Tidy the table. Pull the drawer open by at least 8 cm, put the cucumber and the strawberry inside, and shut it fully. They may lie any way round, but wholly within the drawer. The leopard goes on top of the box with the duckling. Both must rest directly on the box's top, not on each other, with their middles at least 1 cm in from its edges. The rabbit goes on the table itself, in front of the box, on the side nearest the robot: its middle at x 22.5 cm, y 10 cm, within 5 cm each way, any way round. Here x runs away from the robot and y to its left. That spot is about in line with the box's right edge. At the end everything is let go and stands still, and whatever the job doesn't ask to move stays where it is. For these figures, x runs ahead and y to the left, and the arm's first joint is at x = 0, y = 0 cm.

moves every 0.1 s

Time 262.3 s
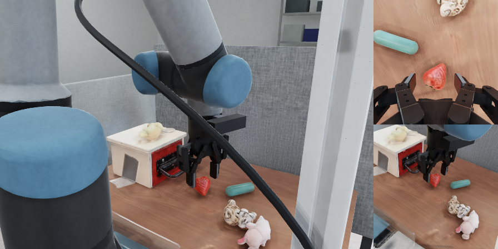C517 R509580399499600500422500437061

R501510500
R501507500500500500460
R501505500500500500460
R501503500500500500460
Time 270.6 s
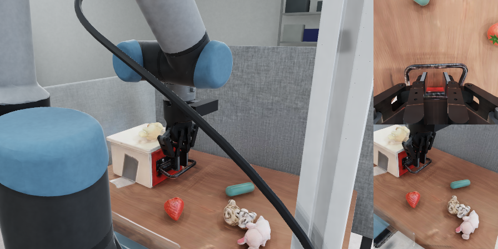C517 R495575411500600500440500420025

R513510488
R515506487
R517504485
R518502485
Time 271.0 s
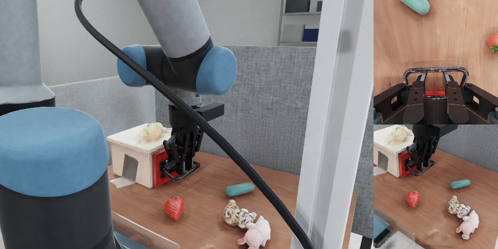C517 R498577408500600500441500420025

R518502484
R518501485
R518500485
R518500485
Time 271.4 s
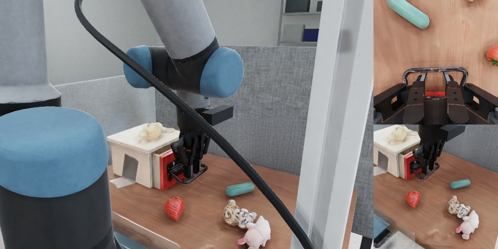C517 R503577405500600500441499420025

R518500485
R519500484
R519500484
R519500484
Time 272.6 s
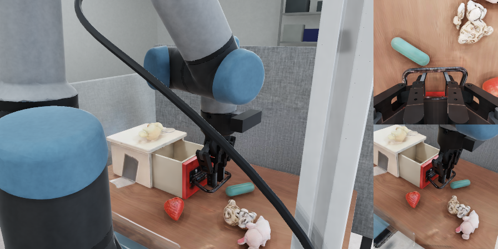C517 R516577395500600500441499420025

R508500492
R507500493
R503496496
R500492499
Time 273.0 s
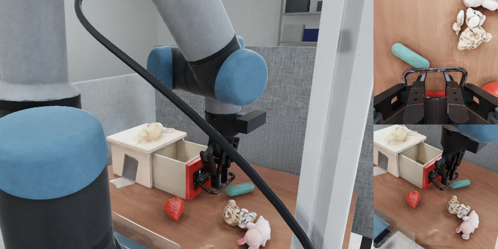C517 R517577394500600500441499420025

R498487500
R498484500
R499481500501500500509
R499480500501500500509
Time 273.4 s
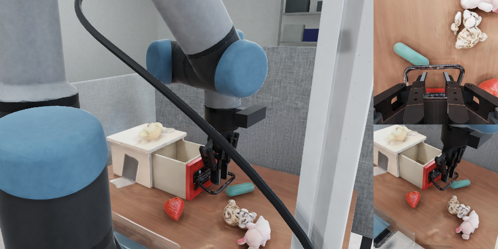C517 R517574394499600500440499420025

R499480500501500500522
R500480500500500500522
R500484500500500500515
R500489500500500500513
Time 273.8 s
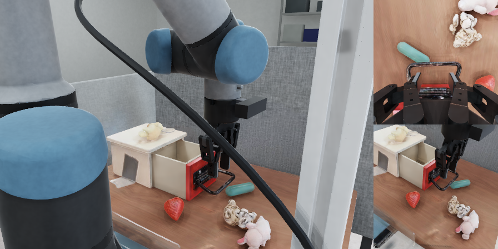C517 R517569394499600500440500420045

R500493500
R500496500
R500498500
hold
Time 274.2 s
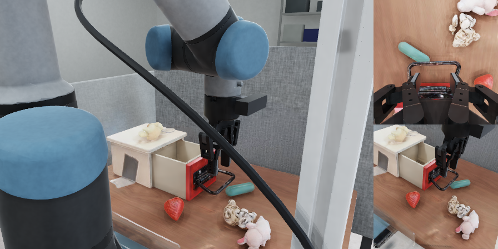C517 R517568394499600500440500420047

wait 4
R501500500500498500500
R505501502500494501500
R510502504499488503500
R515503506499480505500
R521505507499473508500
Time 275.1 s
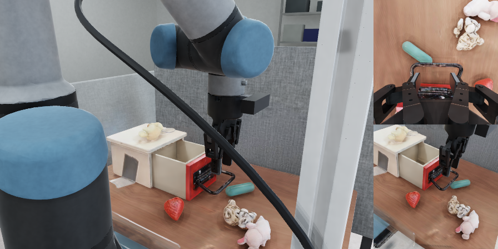C517 R519568395498600500448498415047

R525507509500467509500
R529509509501463511500
R531511510502461512500
R532512509503460512500
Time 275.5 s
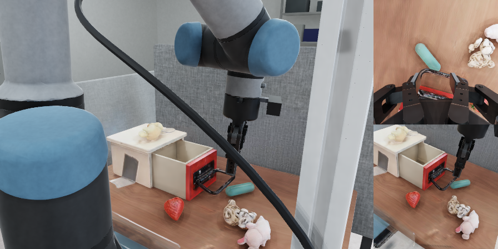C517 R526570397490599498475496403047

R531512508504462512500
R528512507504465511500
R524511506504471509500
R518509504503478507500
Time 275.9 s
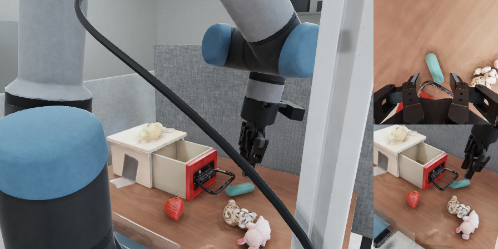C517 R533572399482598497505498400047

R511507502502486505500
R506505501501492503500
R503504500501496502500
R501503500
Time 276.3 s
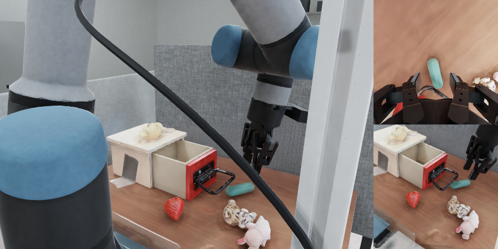C517 R535573399480598497514500401047

R500502500
hold
hold
hold
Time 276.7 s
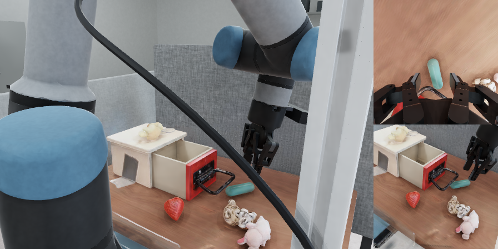C517 R535574399479598497515500401047

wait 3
R499505500
R497510500
R496515500
R495519500
R494521499
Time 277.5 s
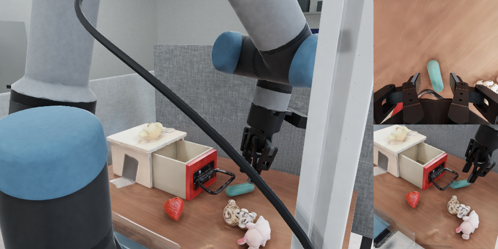C517 R535576399479598497515500401047

R494521499
R494519499
R495517500
R496514500
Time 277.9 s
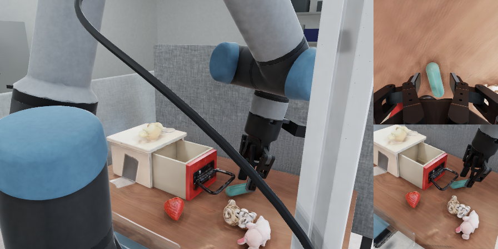C517 R534580399479598497515500401047

R496511500
R497508500500500500460
R497506500500500500460
R498504500500500500460
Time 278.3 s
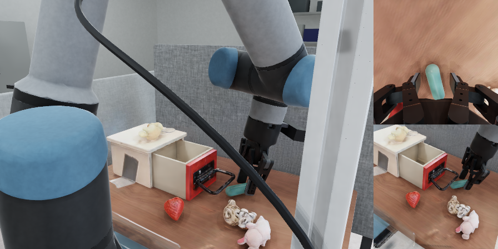C517 R533583399479598497514500401042

R498503500
R498502500500500500464
R498501500500499500478
R501499498500499500479
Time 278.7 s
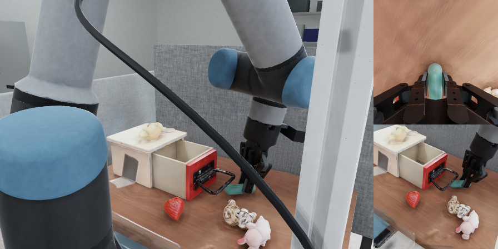C517 R533583399479598497514500401021

R505496496500499500479
R510495493
R514495490
R518493489
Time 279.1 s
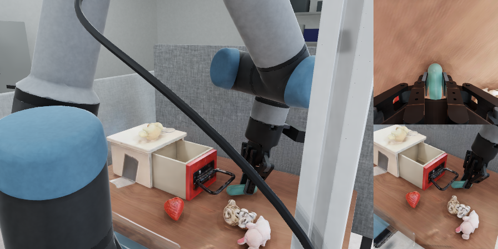C517 R534583398478598497515500401021

R520492488
R517487490
R513482493
R510478495
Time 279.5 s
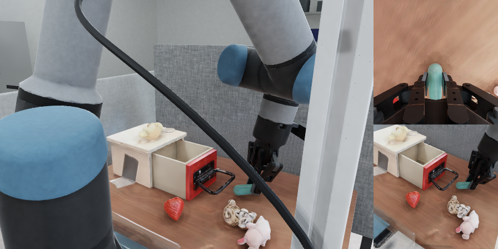C517 R538581396478598497515500401021

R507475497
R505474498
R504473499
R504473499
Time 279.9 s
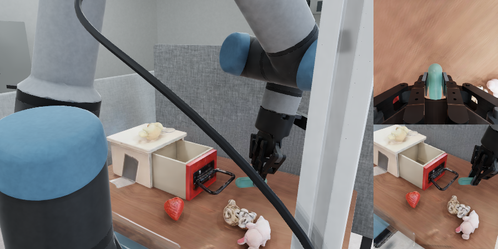C517 R538576395478598497515500401021

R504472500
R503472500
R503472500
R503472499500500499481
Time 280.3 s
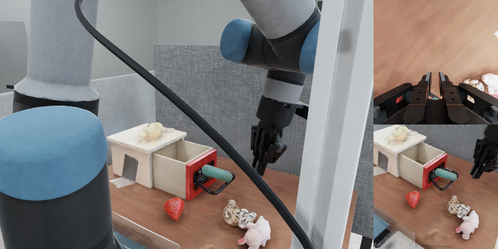C517 R538571395478598497515500401013

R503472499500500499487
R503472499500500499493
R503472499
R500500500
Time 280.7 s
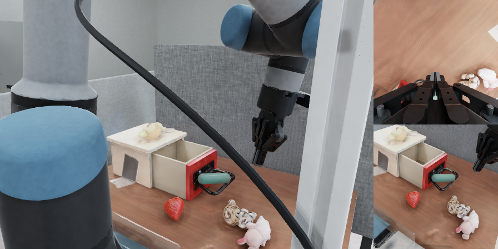C517 R538565395478598497515500401001

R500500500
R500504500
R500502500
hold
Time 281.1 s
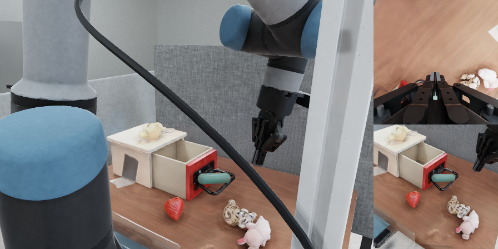C517 R538565395479598497515500401001

hold
hold
R495499499500500500514
R490499498500499500509
